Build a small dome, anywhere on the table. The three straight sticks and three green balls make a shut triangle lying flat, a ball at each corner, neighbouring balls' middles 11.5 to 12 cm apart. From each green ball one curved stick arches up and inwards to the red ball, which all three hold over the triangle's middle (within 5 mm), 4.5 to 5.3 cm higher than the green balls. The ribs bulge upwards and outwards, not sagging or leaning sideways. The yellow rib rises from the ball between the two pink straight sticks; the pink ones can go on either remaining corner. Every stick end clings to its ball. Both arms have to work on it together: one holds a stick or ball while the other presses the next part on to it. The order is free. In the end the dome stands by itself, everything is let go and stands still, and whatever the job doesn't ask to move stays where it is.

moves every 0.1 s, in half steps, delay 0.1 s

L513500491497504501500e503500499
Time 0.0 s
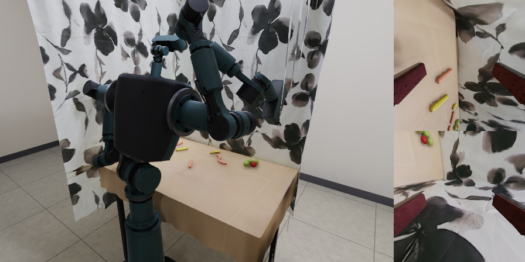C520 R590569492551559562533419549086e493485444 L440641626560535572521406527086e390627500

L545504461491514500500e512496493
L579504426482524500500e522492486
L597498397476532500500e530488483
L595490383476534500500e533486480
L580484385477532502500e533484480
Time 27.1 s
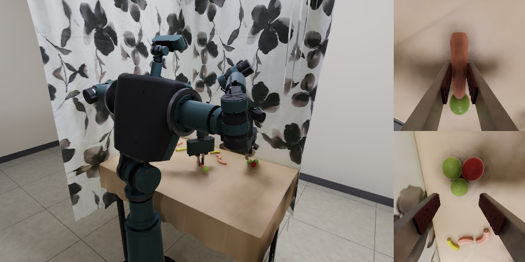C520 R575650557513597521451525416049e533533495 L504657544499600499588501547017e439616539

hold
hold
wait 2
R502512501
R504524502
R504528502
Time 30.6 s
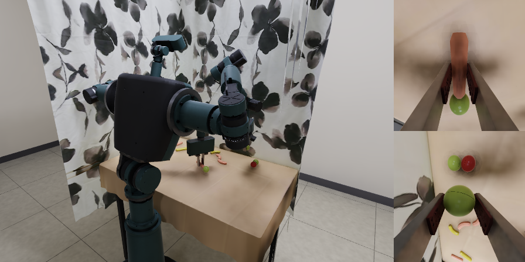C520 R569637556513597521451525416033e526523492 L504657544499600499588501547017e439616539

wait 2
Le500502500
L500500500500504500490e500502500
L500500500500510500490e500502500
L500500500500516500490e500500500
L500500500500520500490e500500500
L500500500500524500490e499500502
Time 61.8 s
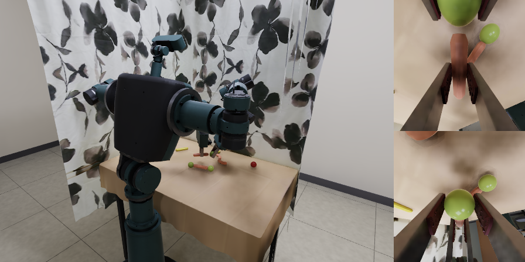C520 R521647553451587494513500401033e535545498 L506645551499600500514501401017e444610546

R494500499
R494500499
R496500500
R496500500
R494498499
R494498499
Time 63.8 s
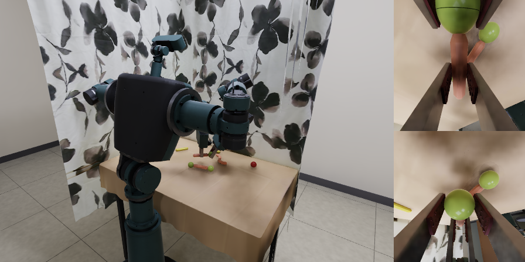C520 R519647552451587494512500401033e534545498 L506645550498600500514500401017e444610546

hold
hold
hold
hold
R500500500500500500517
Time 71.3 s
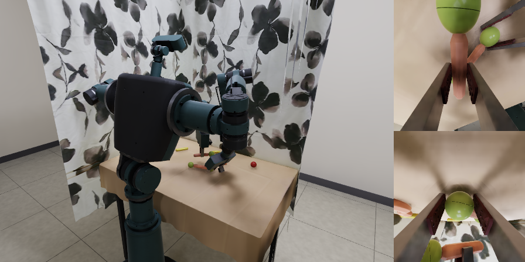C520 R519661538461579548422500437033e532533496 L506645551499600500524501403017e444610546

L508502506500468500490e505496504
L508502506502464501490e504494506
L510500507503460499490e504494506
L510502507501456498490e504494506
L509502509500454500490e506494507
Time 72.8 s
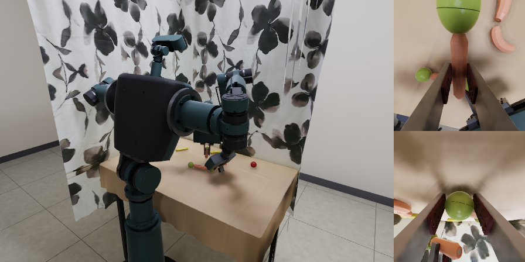C520 R519661538461579548422500437033e532533496 L514646557499600502600501495016e448604551

L506500505501472498490e503496504
L505500504501476498490e501498503
L503502504500484500490e501496503
L501500503500492500490e501498503
Le502498501
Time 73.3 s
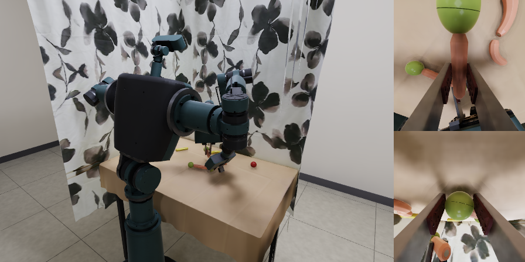C520 R519661538461579548422500437033e532533496 L515646558499600502599500514016e448604551

hold
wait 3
L502524501e496506494
L502568501e485522484
L499574497e484524482
L496536498e492512489
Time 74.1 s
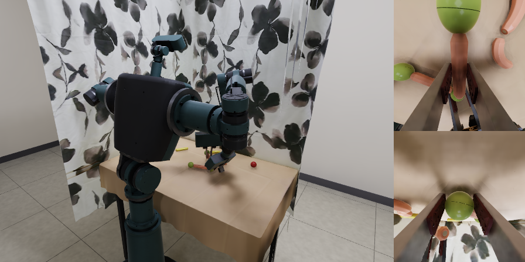C520 R519661538461579548422500437033e532533496 L516656558500600501599500514017e447606550

L496508498
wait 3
L502504496e501500498
L501508489500496500490e499502493
L500510487e500502491
L501506494e500500496
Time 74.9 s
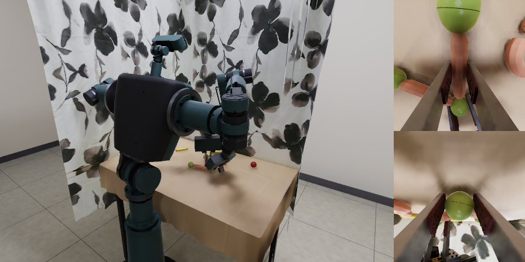C520 R519661538461579548422500437033e532533496 L515659557500600502599500516017e446607548

hold
hold
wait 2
L502500496
L501502494
L501502494
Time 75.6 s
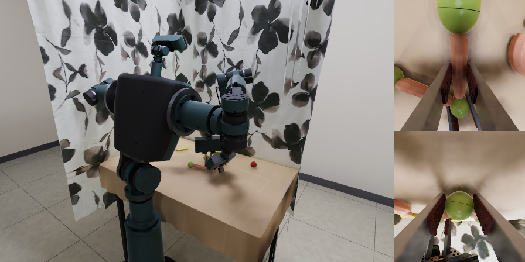C520 R519661538461579548422500437033e532533496 L515659556500600502599500516017e446608547

L503502495
L503502495
L501500494
L501500494
L500500496
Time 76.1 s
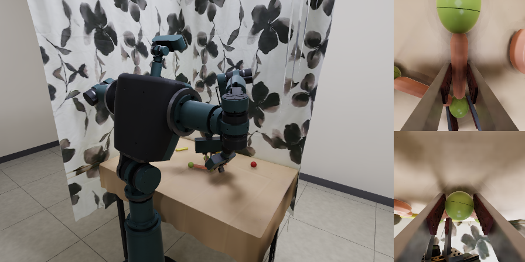C520 R519661538461579548422500437033e532533496 L516660555499600502599500516017e446608547

L503500495
L502500492
L502500492
L501500494
L501500494
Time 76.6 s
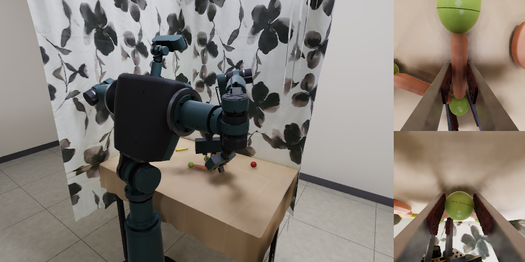C520 R519661538461579548422500437033e532533496 L516660554499600502599500516017e446607546

L502500492
L500500500
L500500500
hold
hold
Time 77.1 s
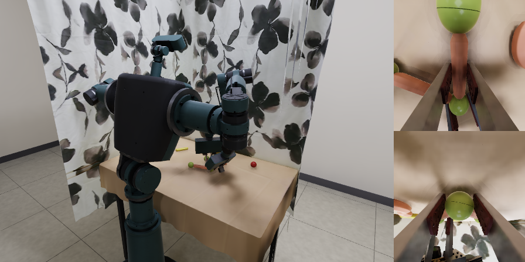C520 R519661538461579548422500437033e532533496 L516660554499600503599500516017e446607546

L500500500
L500500504
L499500506
L497500505
hold
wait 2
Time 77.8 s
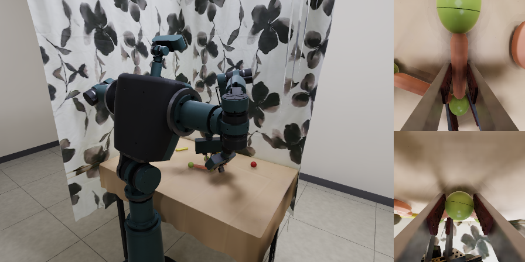C520 R519661538461579548422500437033e532533496 L516660554500600502599500516017e446608546

hold
L502500501502500501514
hold
L500500500500500500496
L499500502500500500487
hold
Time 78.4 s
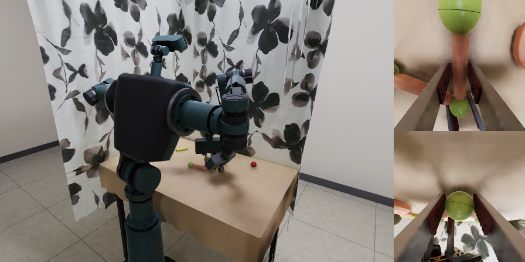C520 R519661538461579548422500437033e532533496 L516660554499600502599500516017e446607546

hold
hold
hold
L500500500500500500516
L501500498500500500516
L500500500500500500506
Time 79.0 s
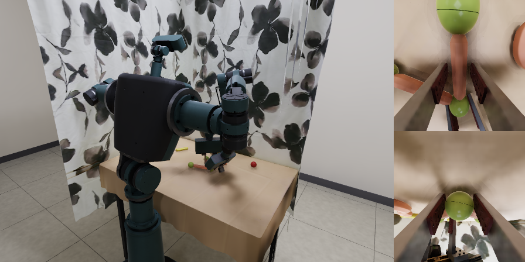C520 R519661538461579548422500437033e532533496 L516660554499600502599500516033e446607546

hold
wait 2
L500488500
L501476498
L501450498
L500428500
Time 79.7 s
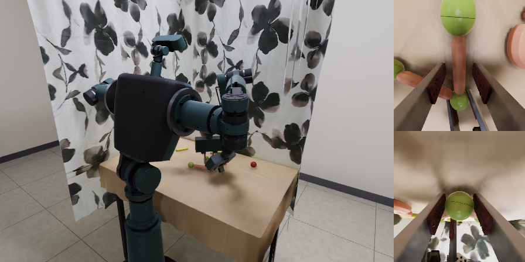C520 R519661538461579548422500437033e532533496 L516654554499600503599501516033e448605546

L501410498
L501402498
L503444499
L502484501
hold
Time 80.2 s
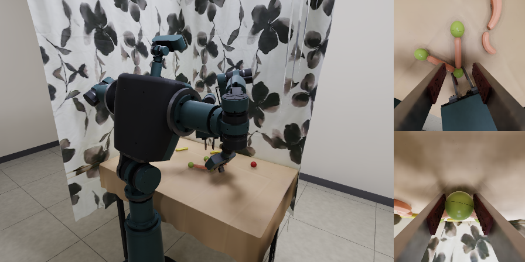C520 R519661538461579548422500437033e532533496 L517636553500600502599499515033e452599545

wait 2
L501500507498494499500e499502502
L500502529497476496500e496506503
L494504559497452492500e491510505
L484508585495430491500e489516506
L471514605493416492500e486516507
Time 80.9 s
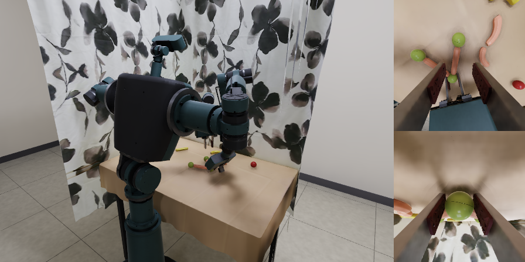C520 R519661538461579548422500437033e532533496 L514638567505600499583497556033e450601546

L450524620492404494500e484518506
L426532629495396497500e482518505
L406538626495394502500e483518503
L390544612496396505500e483516503
L382544591497406507500e485514499
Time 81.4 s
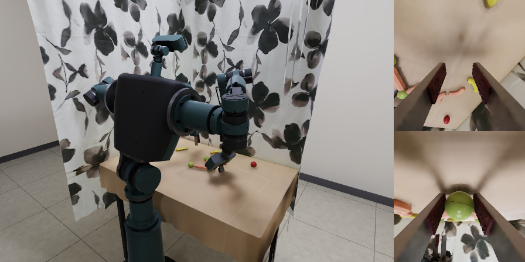C520 R519661538461579548422500437033e532533496 L491647599505600500500500600033e446605547

L388538569498420510500e488510501
L411530544498440508500e491508500
L446518526500464504500e496504500
L481506509499488502500e497502501
hold
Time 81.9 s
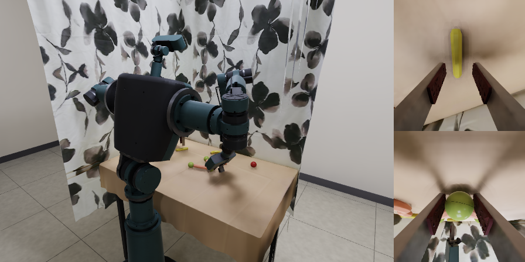C520 R519661538461579548422500437033e532533496 L475653608500600500463500593033e444607547

hold
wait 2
L500508496
L497514492
L495516491
L495516491
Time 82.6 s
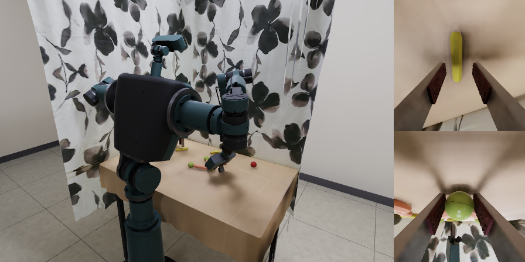C520 R519661538461579548422500437033e532533496 L474655608500600500463500593033e443608546

L496522494e504496482
L499528497e505494485
L501520498
L500516500
L500516500
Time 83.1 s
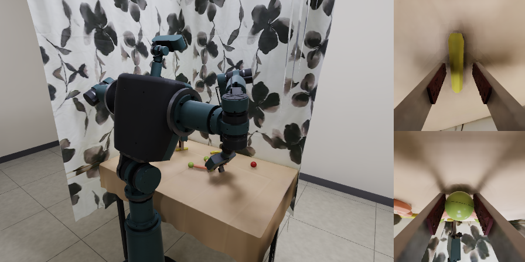C520 R519661538461579548422500437033e532533496 L474660607500600501463499593033e443609544

L500512500
L500508500
L500502500500498500473
L500500500500498500473e507492494
L500500500500500500488e507492494
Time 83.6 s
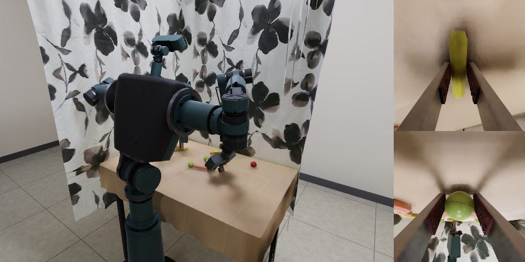C520 R519661538461579548422500437033e532533496 L474662607500600500462500592016e443609543

L500500500500500500491
L500500500500500500491
L500500500500500500491
L500490500
L500478500
L501444489
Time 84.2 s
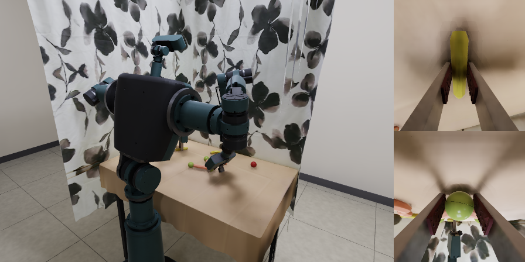C520 R519661538461579548422500437033e532533496 L474661607500600500462500592017e445607542

L503414479
L506404468
L505402460
L505444476
L503486495
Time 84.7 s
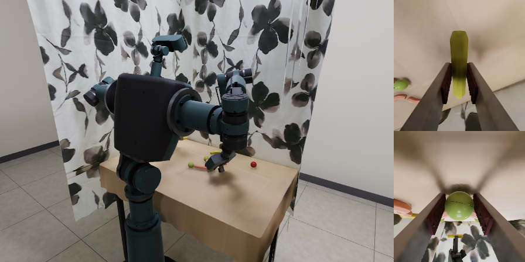C520 R519661538461579548422500437033e532533496 L475638599501600500462500592017e449600539

hold
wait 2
L504498502500502500490e499500502
L512496503501512498490e500502504
L521494503504524495490e497506505
L531490504505532494490e496508509
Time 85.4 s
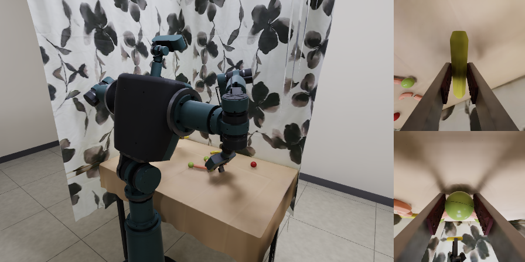C520 R519661538461579548422500437033e532533496 L477637600502600502471499596017e450600540

L540488503506542492490e495510515
L546488502508552493490e492512516
L550486497510560493490e492512518
L553488490511568494490e491514520
L557490482513574495490e490516522
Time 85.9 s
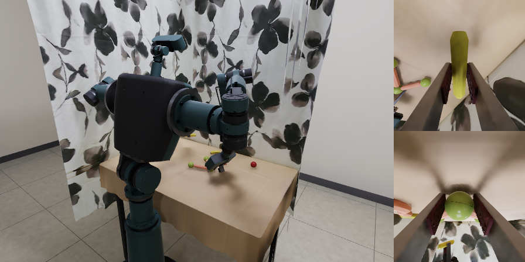C520 R519661538461579548422500437033e532533496 L490634599511599506523491597017e448603544

L554492474512578497490e489516524
L554496466512584499490e489514524
L549502457512586503490e489514524
L541508451511586505490e487514523
L533514445511588505490e485516522
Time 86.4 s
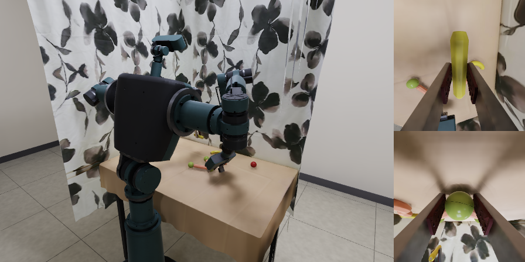C520 R519661538461579548422500437033e532533496 L504633589516598506586483548016e445607550

L524520439510588507490e485516522
L516526437507586510490e486514520
L506530439506580511490e487512518
L498532439506576511490e486514516
L492534441504570511490e486512516
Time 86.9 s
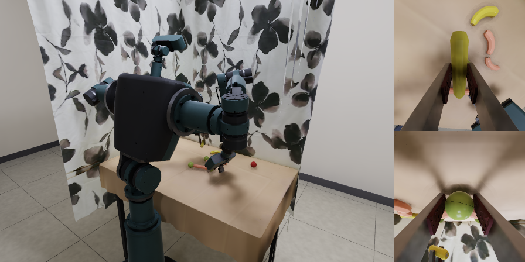C520 R519661538461579548422500437033e532533496 L508640572511599502595490470017e442610555

L486534445501564512490e487510514
L483534452501558512490e490508511
L481530460499548511490e491508509
L483524470498536508490e494506508
L488518479499526506490e496504505
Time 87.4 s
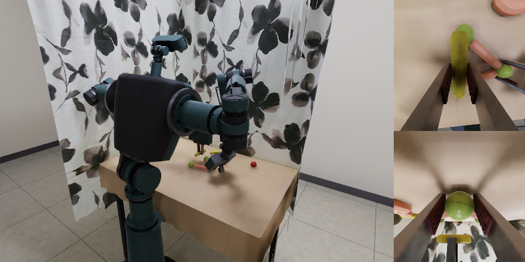C520 R519661538461579548422500437033e532533496 L503649560501600499567499426017e439613558

L493510488500516504490e498502504
L496502494e499500502
hold
hold
hold
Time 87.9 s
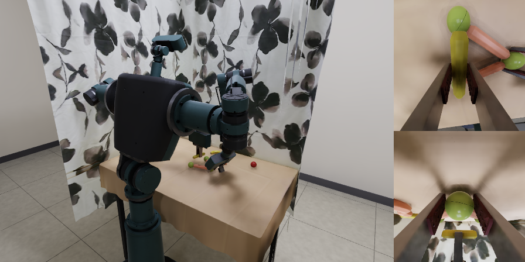C520 R519661538461579548422500437033e532533496 L503650558500600499564500423017e438614559

hold
L502514501e496504500
L503536499500498500490e489512499
L500540500e487514499
L498520499e492508498
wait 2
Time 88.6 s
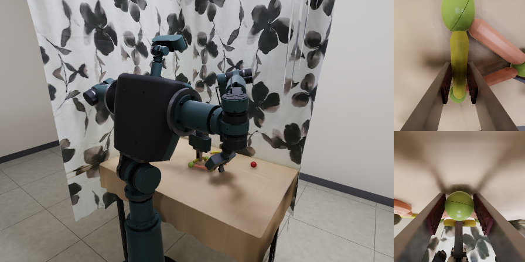C520 R519661538461579548422500437033e532533496 L503656558499600499564500423017e437615559

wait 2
L502504501
L504508500
L503508499
hold
L499504502
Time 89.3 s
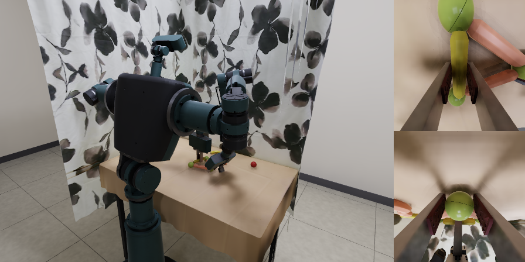C520 R519661538461579548422500437033e532533496 L503657558499600499564499423017e437615558

L499506502
L499506502e498506486
Le501504485
L499504502
L497506501
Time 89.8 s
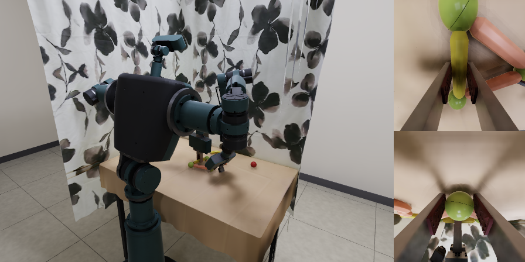C520 R519661538461579548422500437033e532533496 L503658558500600499564499423017e436616557

L497506501
L496506503
L496506503
L498504504
hold
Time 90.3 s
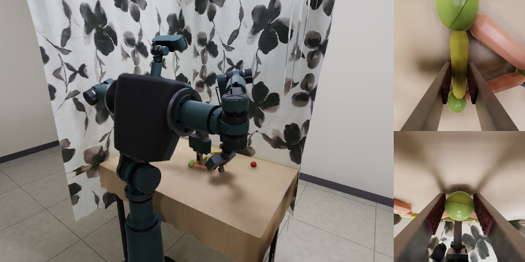C520 R519661538461579548422500437033e532533496 L503660558500600499564499423017e436617557

hold
L500500500
L501500498
Le501502487
Le501502489
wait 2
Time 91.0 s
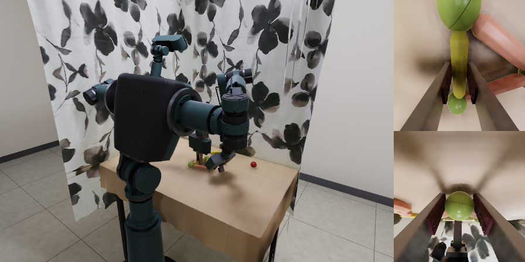C520 R519661539461579548422500437033e532533496 L503660559500600499564499423017e436617556

hold
L499500502
L496500503500504500490
hold
hold
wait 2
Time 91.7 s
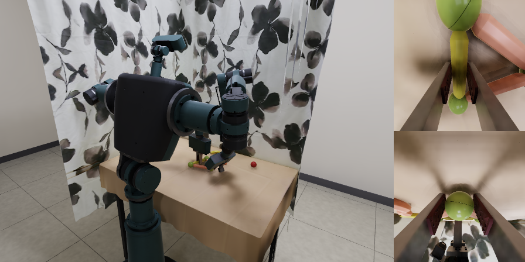C520 R518661539461579548422500437033e532533496 L503660559500600499563499422017e436617556

R500500500500500500517 L500500500500500500518
R500500500500500500517 L500500500500500500518
R500500500500500500510 L500500500500500500511
hold
hold
